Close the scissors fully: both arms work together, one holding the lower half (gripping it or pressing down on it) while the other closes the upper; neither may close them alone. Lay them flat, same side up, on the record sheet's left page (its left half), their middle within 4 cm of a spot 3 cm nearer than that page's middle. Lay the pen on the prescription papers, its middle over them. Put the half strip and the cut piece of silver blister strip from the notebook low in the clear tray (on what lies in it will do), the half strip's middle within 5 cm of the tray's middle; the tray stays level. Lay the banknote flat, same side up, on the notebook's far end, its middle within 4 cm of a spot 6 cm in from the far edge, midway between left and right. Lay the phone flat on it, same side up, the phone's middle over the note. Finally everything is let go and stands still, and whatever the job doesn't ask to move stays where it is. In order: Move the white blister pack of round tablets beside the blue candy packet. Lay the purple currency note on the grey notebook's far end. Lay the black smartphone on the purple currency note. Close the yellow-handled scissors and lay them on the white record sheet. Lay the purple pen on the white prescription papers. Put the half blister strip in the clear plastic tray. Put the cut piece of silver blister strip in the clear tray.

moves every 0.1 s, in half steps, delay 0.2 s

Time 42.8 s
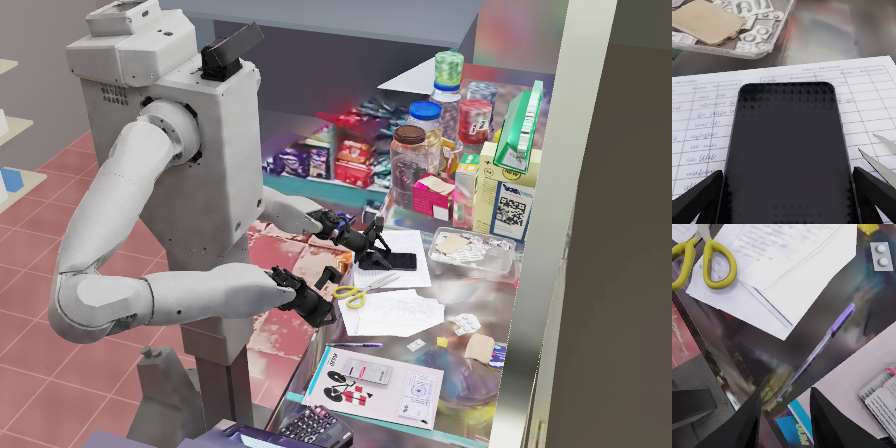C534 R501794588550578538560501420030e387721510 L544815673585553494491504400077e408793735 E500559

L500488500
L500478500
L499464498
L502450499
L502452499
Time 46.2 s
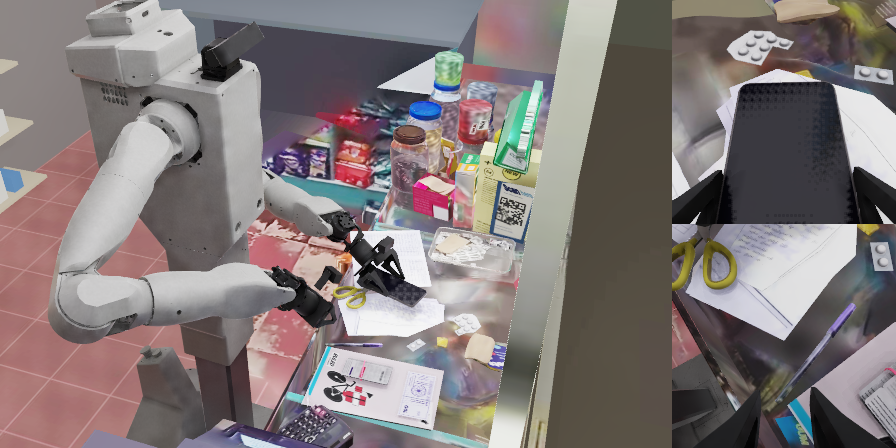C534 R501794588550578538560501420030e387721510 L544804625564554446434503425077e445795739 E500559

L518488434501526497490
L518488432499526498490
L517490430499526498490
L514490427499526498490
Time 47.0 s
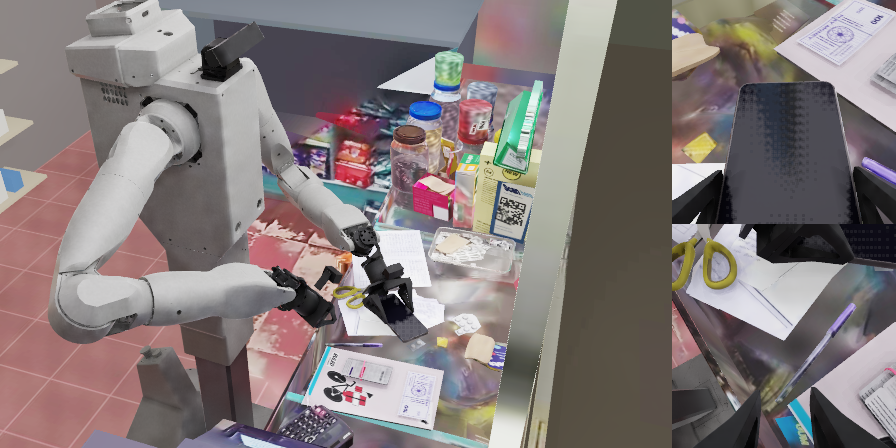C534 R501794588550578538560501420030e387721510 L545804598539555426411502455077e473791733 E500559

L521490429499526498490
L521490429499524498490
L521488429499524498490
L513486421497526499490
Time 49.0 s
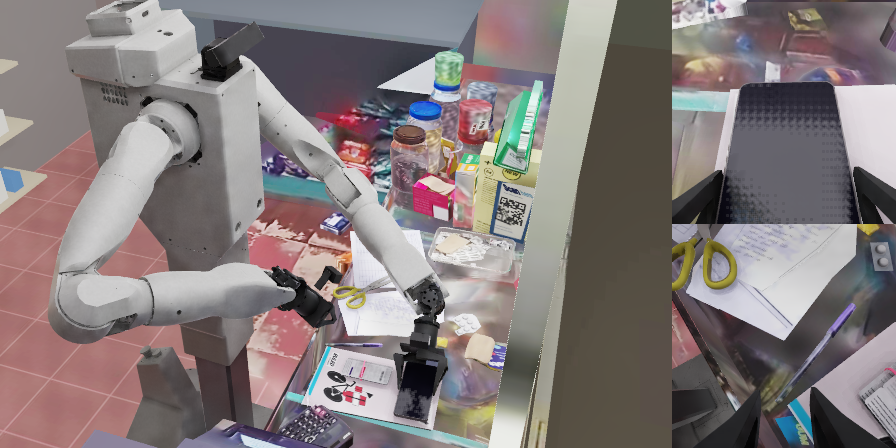C534 R501794588550578538560501420030e387721510 L550812544479555419404503527077e509765682 E500559

L498508496
L499512498
L498510501501498502514
L497506499501498502513
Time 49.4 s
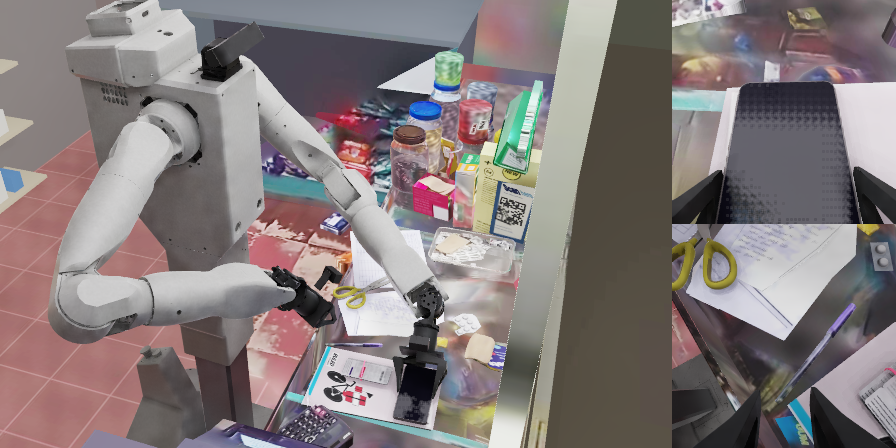C534 R501794588550578538560501420030e387721510 L550813543479554418404504528077e509765681 E500559

L500506500501498502512
L500504500
hold
L499504503
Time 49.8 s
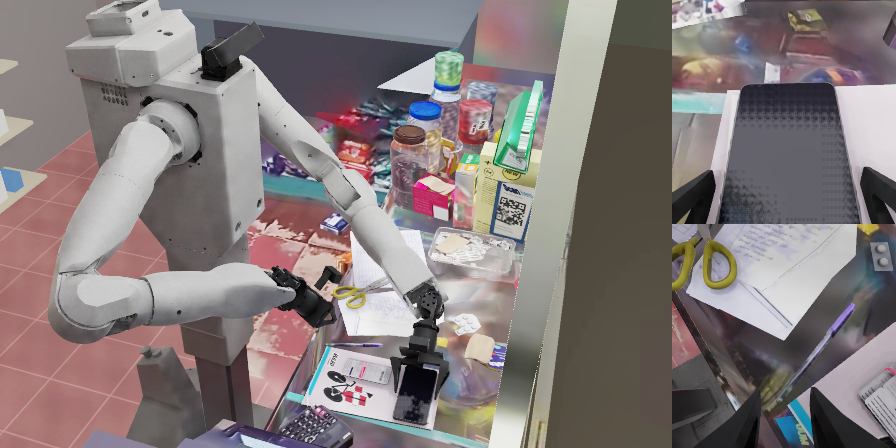C534 R501794588550578538560501420030e387721510 L549812542479553418404504527088e509765681 E500559

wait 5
L502484504
L500468504
L496462528504500498484
L493466552506498498484
L501482575508496499475
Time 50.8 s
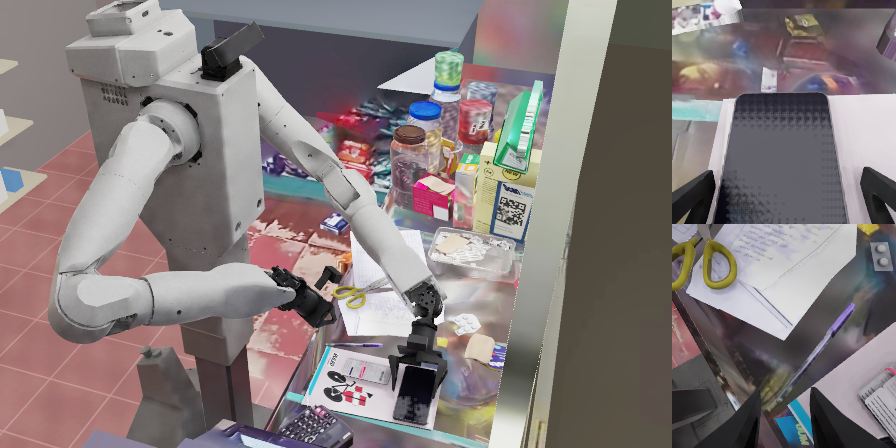C534 R501794588550578538560501420030e387721510 L547808542478554419404503528081e510766684 E500559

L499496582511496500484
L495504582511498500475
L491500579508498499484
L491494577508498499476
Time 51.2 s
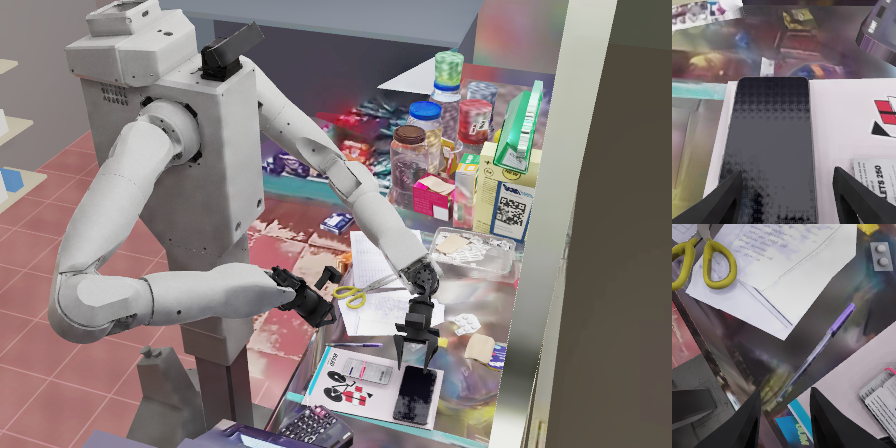C534 R501794588550578538560501420030e387721510 L547804557481558421403503526046e512767698 E500559

L490494575510498498484
L492492577510498498492
L495490578508496499500e492504570
L493492578508496499500e489504569
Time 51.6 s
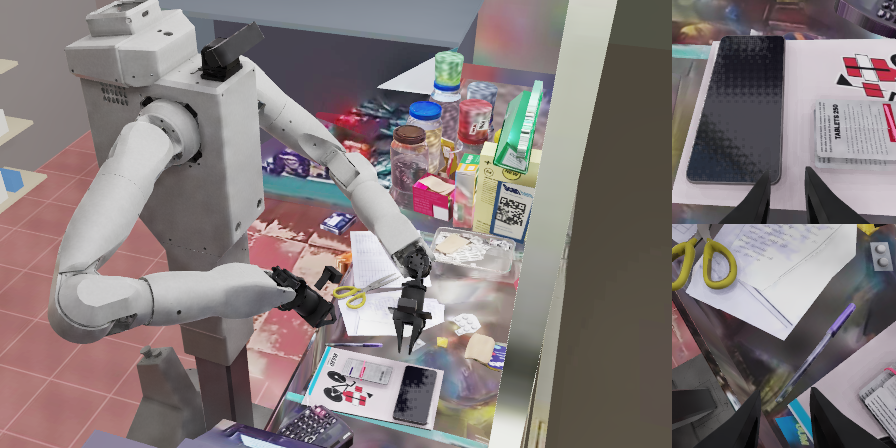C534 R501794588550578538560501420030e387721510 L544803571482563425403503525021e513768712 E500559

L489498578510498498500
L486500577510500498500
L490496575510498498500
L492494577510498498500
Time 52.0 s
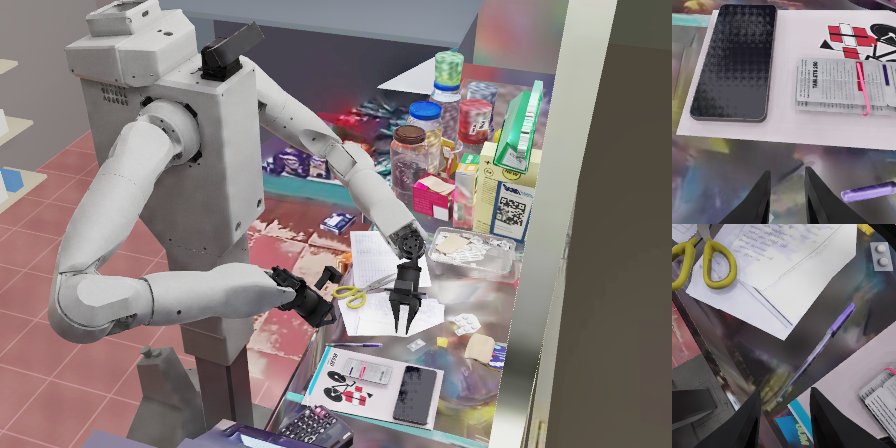C534 R501794588550578538560501420030e387721510 L544801583485567427403502523021e512768724 E500559

L491494577511498500500
R507496512499496498495 L492492577508496499500
R515496522501492497495 L490490575508496499500
R530494537502484499492 L479494576511498500500
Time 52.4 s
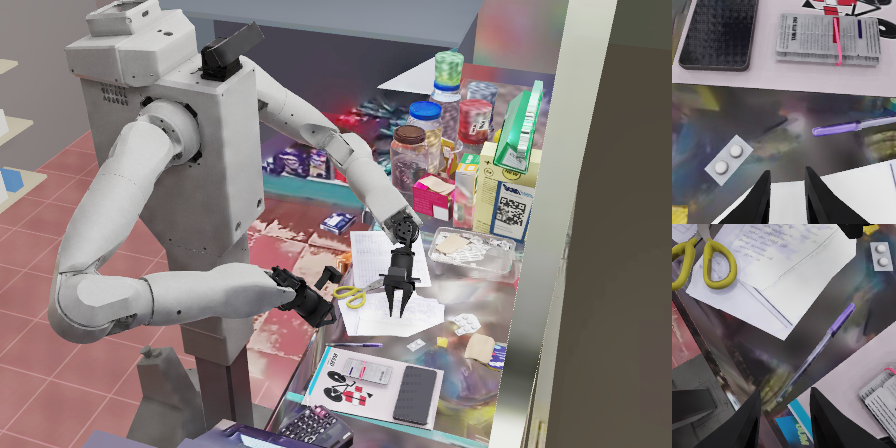C534 R502794588550578538560501420028e388721510 L541799599487572432402502521021e511765738 E500559

R540490551504480498492 L476494574511498500500
R551490550502478495492 L468494569510498498500
R547492552502476495492 L463496567510496498500
R547496552501478497493 L453498560511498500500
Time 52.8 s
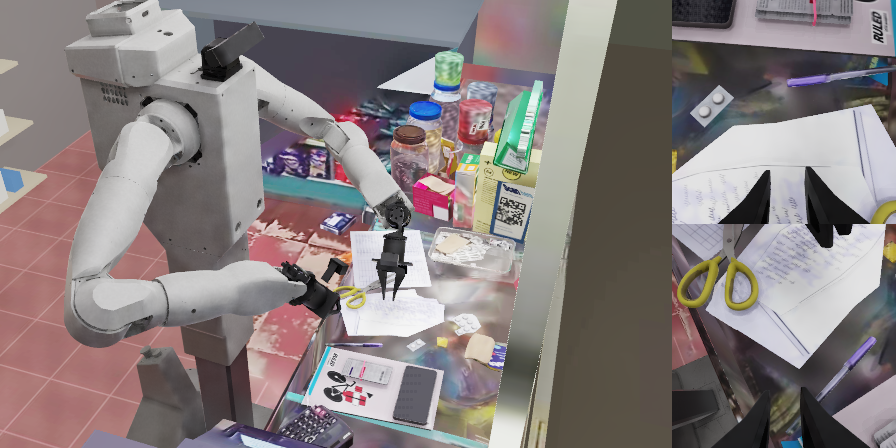C534 R507792598545576547570502429016e396725511 L537798613489576437402502520021e509762750 E500559

R548498554503478497495 L447498556511498500500e487476553
R548502554503476497495 L444496549510498498500e487478548
R547506552503476497495 L436498545510498498500
R547508552502478495500e567532527 L436498539508498499500
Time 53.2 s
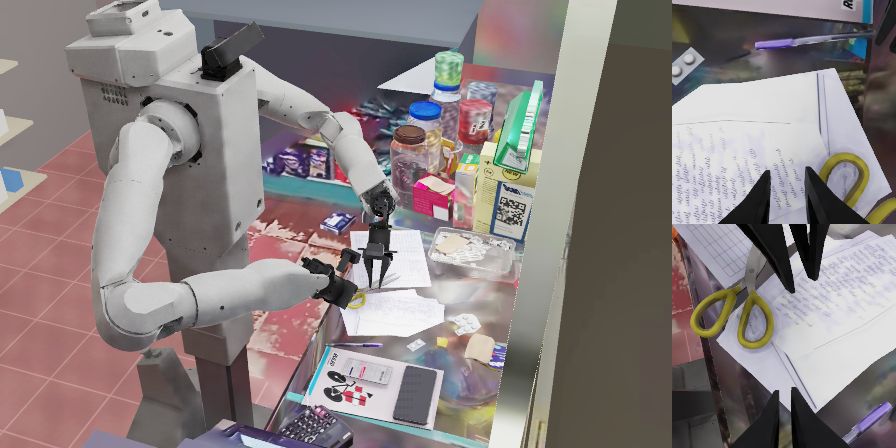C534 R515793608538574555581502442003e410730513 L527798624490581442402501518021e505759760 E500559

R547510552502478495500e566532529 L428502536509498501500
R542518554504478498500 L431500532509498501500
R533522549504480498500 L437498532509500501500
R529510534501486497500 L478484524507498495500e537434522
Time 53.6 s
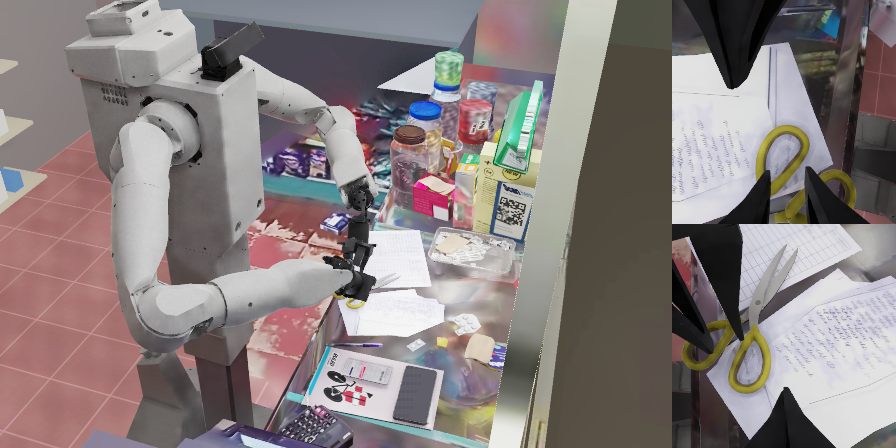C534 R523795616531573561589501454000e421734517 L514799630491584446401500516021e503757766 E500559

R521514520501492497500 L492492518504498494500e523456514
R517520510499496498500 L492504512
R509528507500496500500 L485516511
R504524509 L477520512503500501500
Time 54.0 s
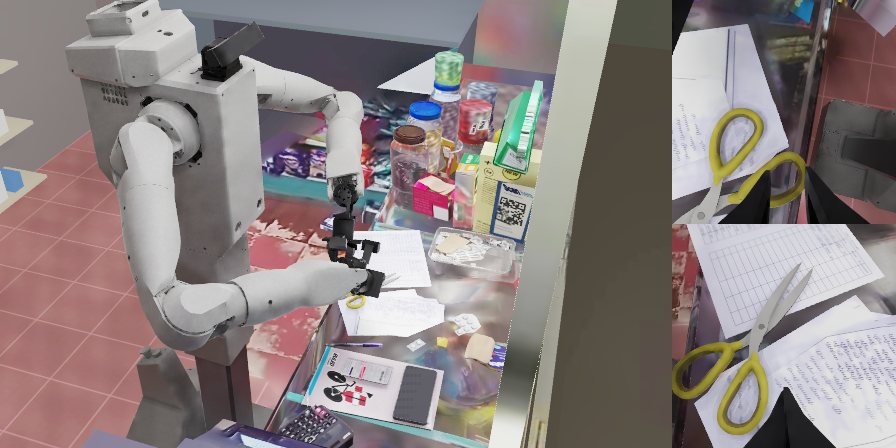C534 R528798623527571565592500462000e430737521 L509799634494586449401502514021e508748770 E500559

R504516509 L483514507e509484501
R502512506 L493510503e518478497
R503512501 L502506499
R500516500 L517500495
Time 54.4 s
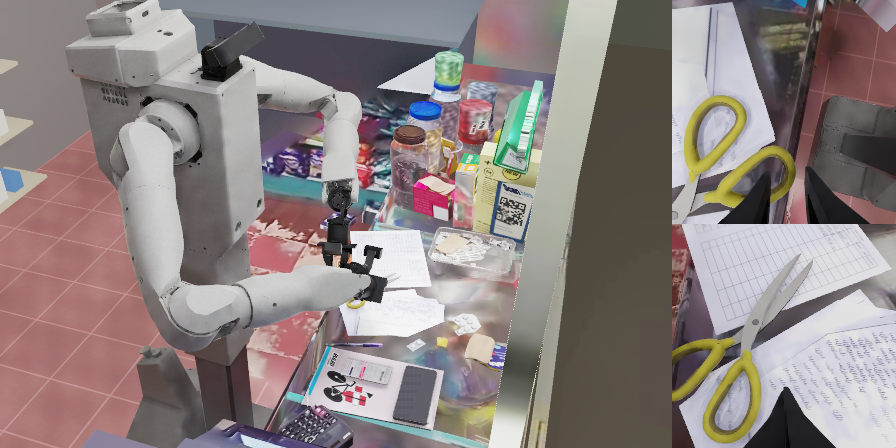C534 R529802624525571566593501463000e431738523 L503805636492587451401499515021e507748771 E500559

R500516500 L504510500
R500512500 L502508499e517480495
R501506502e498512505 L500504500e517480495
Re498510505 L502496499
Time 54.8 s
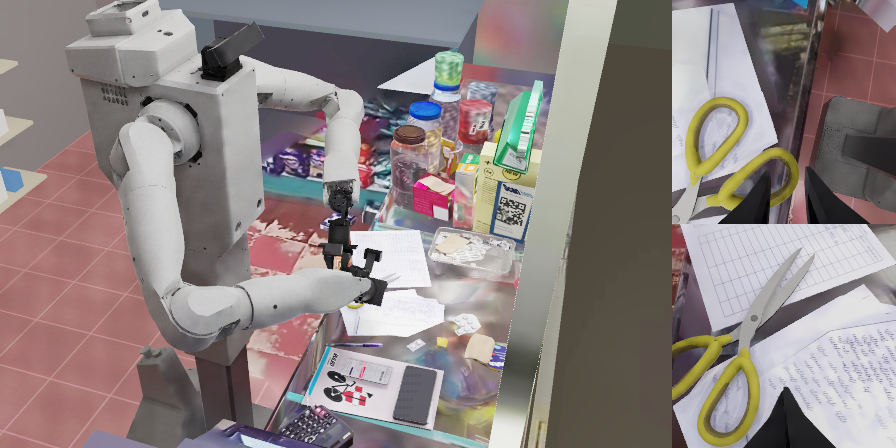C534 R529804624525571566593501463000e431739523 L504805636493586450401500514021e509746771 E500559

L515486494
L506496500
hold
hold
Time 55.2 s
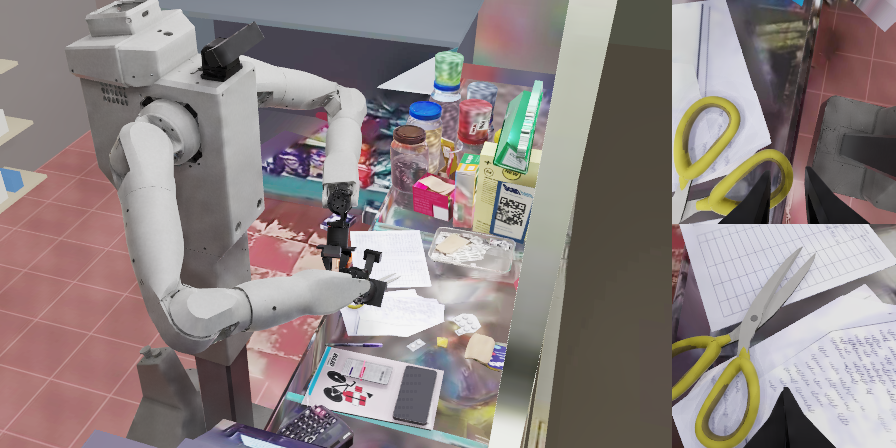C534 R529805624525571566593501463000e431741524 L504806635492586450401500515021e510744770 E500559

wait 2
R494506496500502500500 L497510503502502499500
R489514494500506500500 L497522508
R490512496 L496518506
R492514497 L498514501e513484495
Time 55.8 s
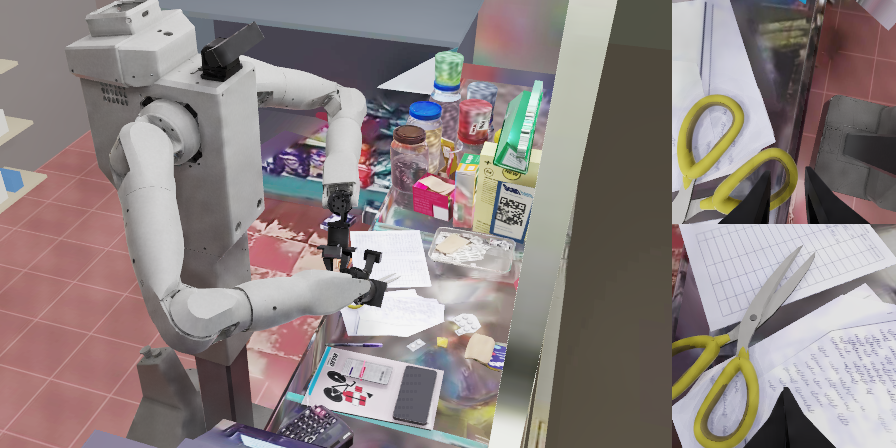C534 R529806624527571565593500462000e430741524 L504808636493587451401501515021e511744770 E500559

R497514499 L497516499e517482493
R500514500 L502514499
R502512499 L514502492
R498510501 L503506497
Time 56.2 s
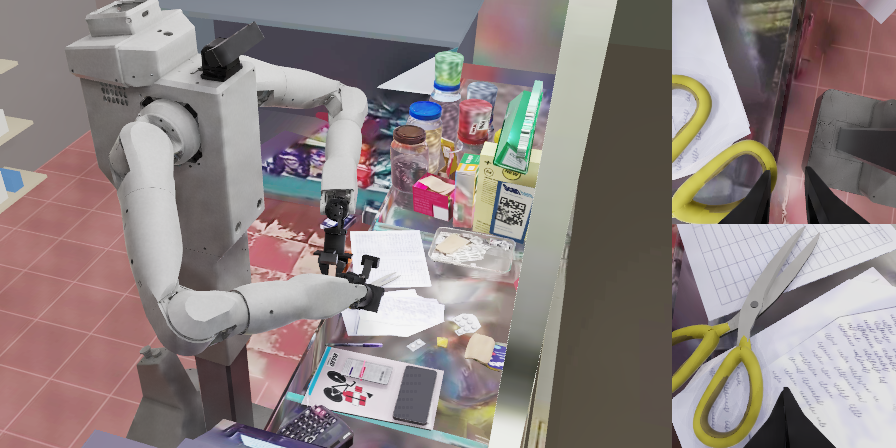C534 R528809623527571565592501461000e429742524 L503813638492587452401499516021e511743770 E500559

R499510503 L499508498
R501510502 L500512500e509490494
R501510502 L498512501e510488494
R499504503
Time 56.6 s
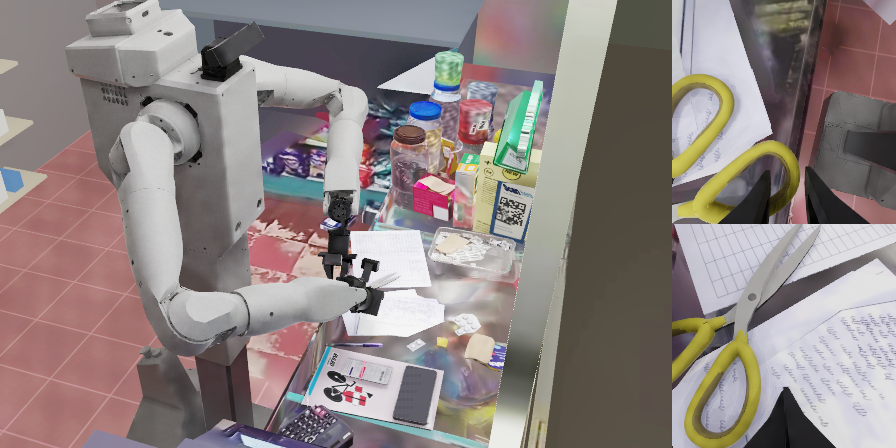C534 R527812623527571565592501461000e429743524 L504815638493587451401501515021e512742770 E500559

hold
L499498498500502500479
L497498499501502502479
L497498499501502502492
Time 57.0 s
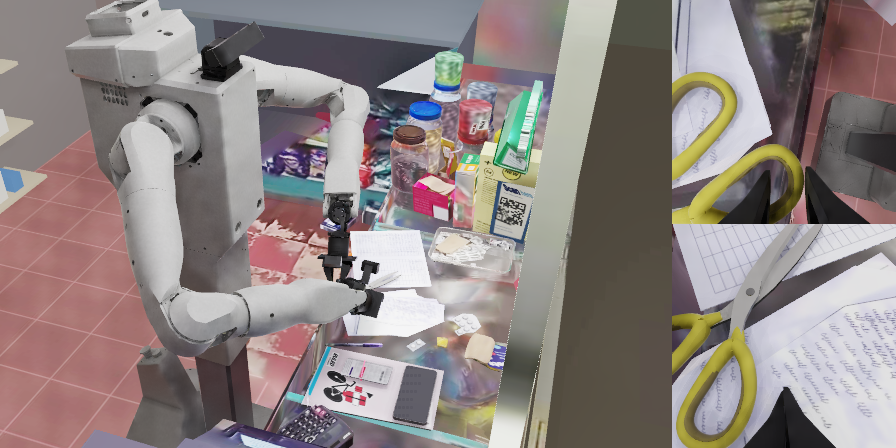C534 R527813623526571565592501461000e429744525 L505815637493587450401501515015e513741770 E500559

L500498500500500500492
L500498500500500500492
hold
hold
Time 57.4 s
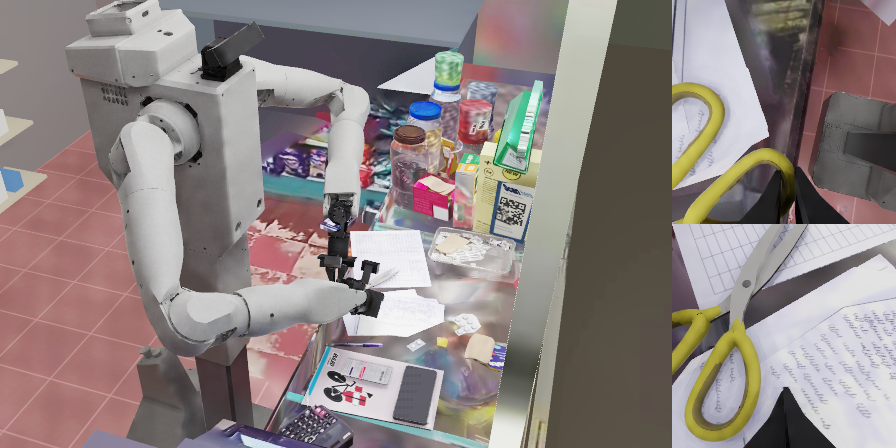C534 R527813623527571565592501461000e429744525 L504815637492587451401500516008e513741769 E500559

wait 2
R497498510
R492500518
R485500521
R479502517
R477502512
R477502507
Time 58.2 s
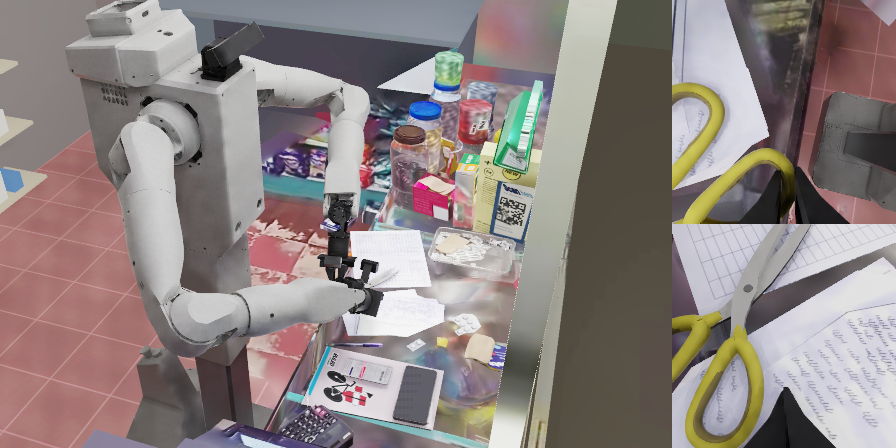C534 R526813626528571565592500461000e429745525 L504815637492587451401500516008e513741769 E500559

R486500502
R487500501
R486500502e486506502
R486500503e487508501
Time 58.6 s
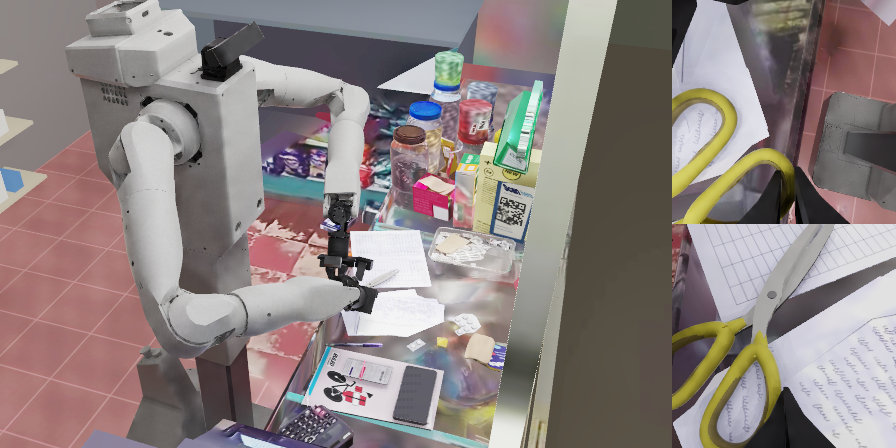C534 R524814627527571565592500461000e428745525 L504815637492587451401500516008e513741769 E500559

R482504503
R482502503
R487498501
R494498500
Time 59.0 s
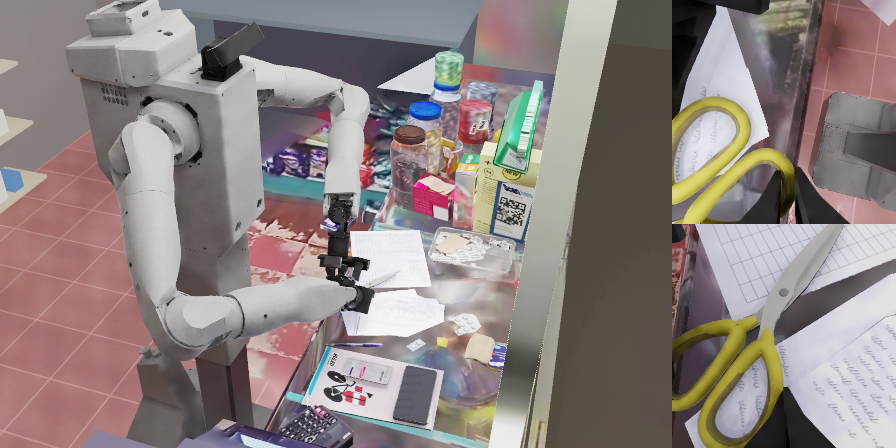C534 R522814628528571565592500461000e426747525 L504815637492587451401500516008e513741769 E500559

R496500500
R496500500
R496500500
R496500500
R496500500
R496498500
R496498502
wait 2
R508492493
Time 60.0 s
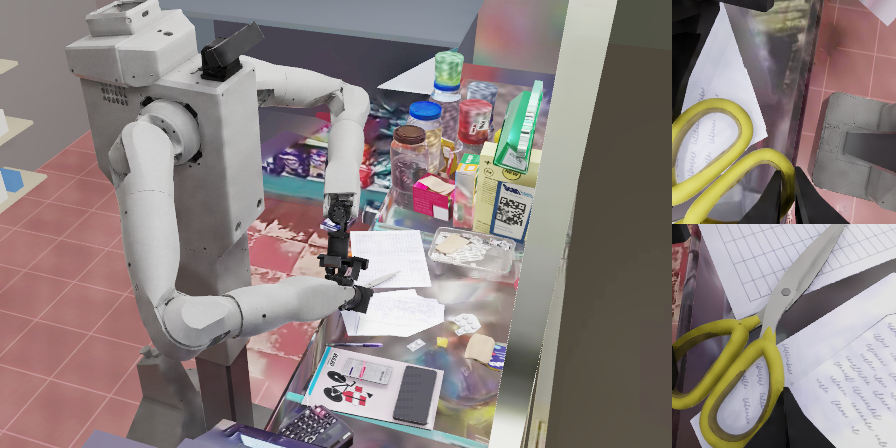C534 R521814628528571565592500461000e426746525 L504815637492587450401500516008e513741769 E500559

R518484486
R513468473499506498510 L500484500
R507454465499514498510 L501470502
R503460455500526496518 L507456517499502498493
R502472456500534496511 L508444529497506499493
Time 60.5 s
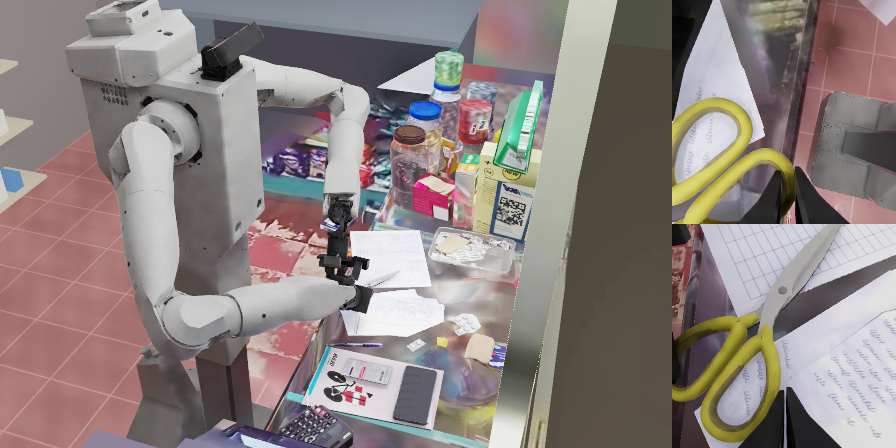C534 R521812626527571564591501459005e424746524 L503815638491587451401499516008e513740770 E500559

R491484463502536499506 L519456551499508498493
R484490466503534501500 L524472564498508496493
R489488463501536497500 L521480567498508496493
R495484461500536496500e444512499 L517482569499508498493
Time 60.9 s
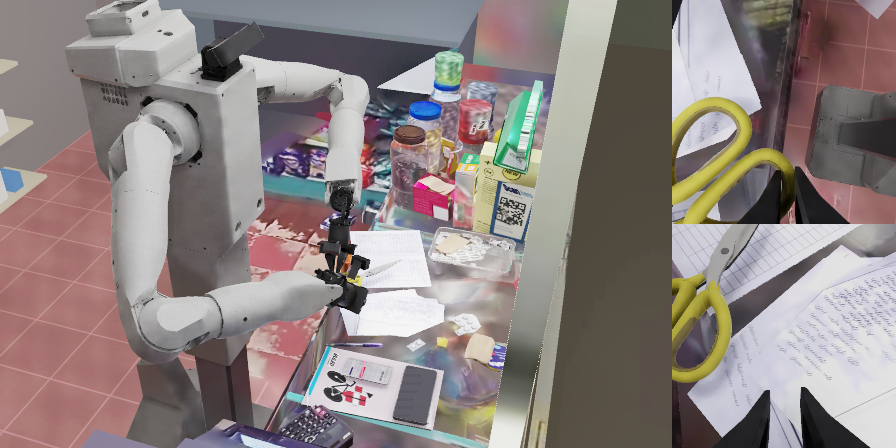C534 R521806617545570555578500437019e413744521 L505808646489587452402500522008e511733777 E500559

R492484464501536497500e447514502 L518480566497508499493
R488492464502536499500 L518480566497508497493e454464557
R486496465503534501500 L519484568498508496493e451468555
R493492462502536499500 L513490570499508498493
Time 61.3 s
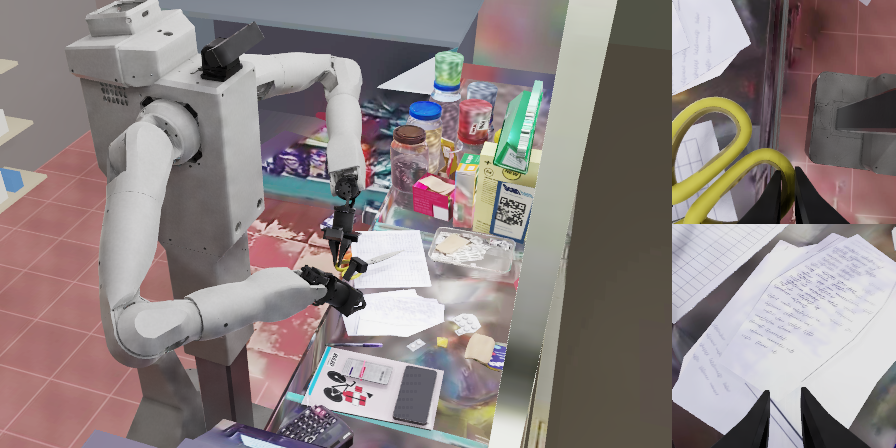C534 R520803610560569542559498419019e404746521 L508806660486587453404499529008e505724788 E500559

R497488460503536497500 L500500575502510504493
R495490465503534497500 L511494569498510501493
R495494461501536497500 L516492567499508498493
R495496461501536497500 L519494568499508498493
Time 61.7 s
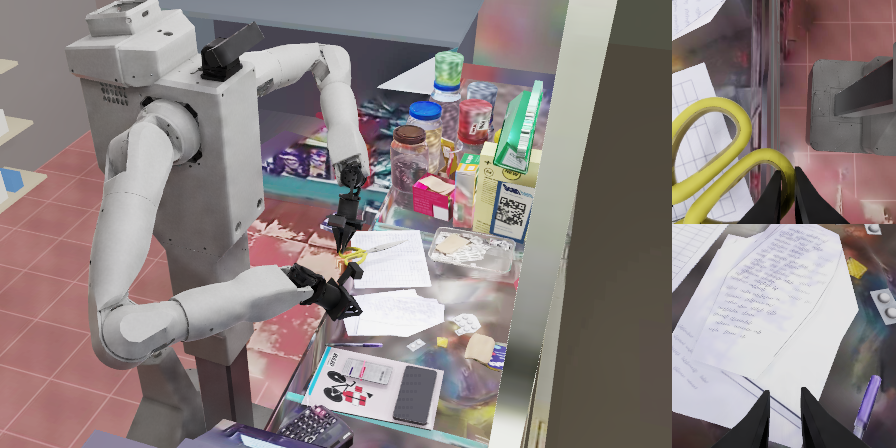C534 R519802602569568526537498407019e397748521 L507806674480587454407498536008e497718797 E500559

R498492462503536497500e474520515 L519496568499508498493
R498492462503536497500e477524518 L517496569499508498493
R495500467503534497500 L514500566499508498493
R494504481504528498500 L512504556499508498493
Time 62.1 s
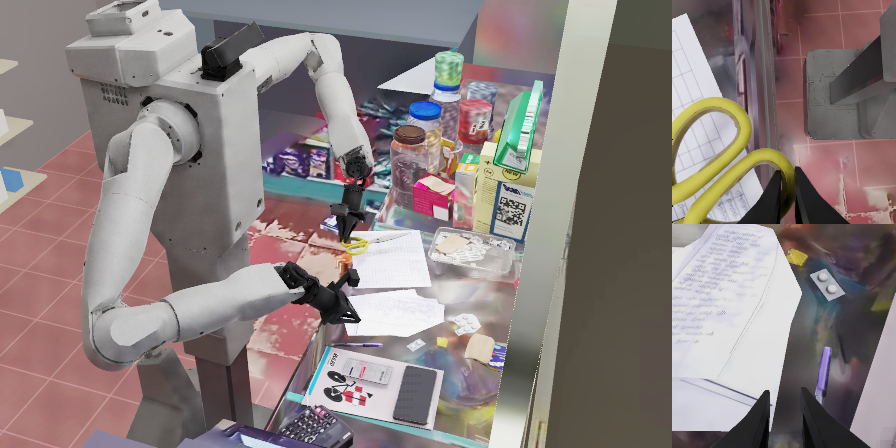C534 R519800592575566506511497401019e393751523 L511806687479587455409499541008e490711803 E500559

R498500486502522499500 L510504539499506498493
R505504485501518497500 L504512520
R507510484501514497500 L500518506
R504512483501510497500 L498518496
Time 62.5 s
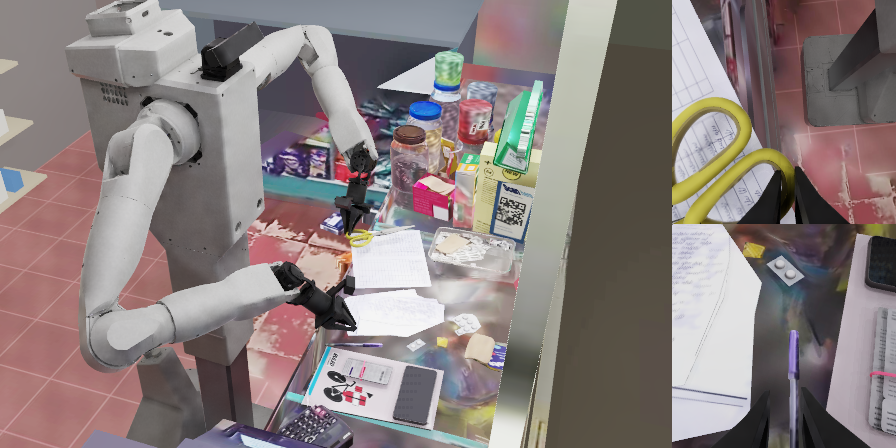C534 R517802589575566496495499400019e390754525 L514808697479588457410500544008e485708806 E500559

R502512484502510499500e487518516 L498514494
R504506488500506500500e487518516 L500504496
R502510495 L500500496
R498516501 L500502496
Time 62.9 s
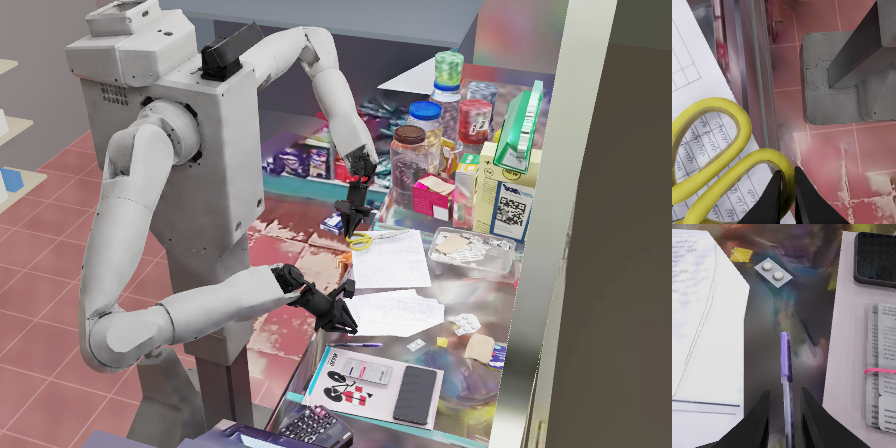C534 R518804587576565493490501400019e389756527 L514812697478588457410499544008e486709806 E500559

R504510494 L500504496
R506510493 L500502494
R505508496 L500500496
R502504495e494510511 L500498496498502501514
